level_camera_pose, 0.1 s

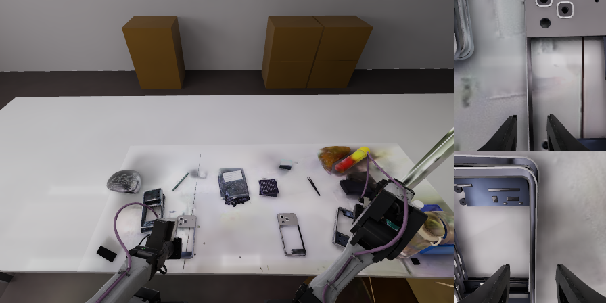R 517 798 359, 0 100 -1, 90 0 -43, 35. L -203 809 294, 1 88 48, 100 -1 0, 23. Camera 843, 0 72 69, 100 0 0
R629699340500600499590500457035 L449702324501588548600499500023

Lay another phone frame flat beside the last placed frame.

R629702339499600498590500457029 L450697329503582557600496500024
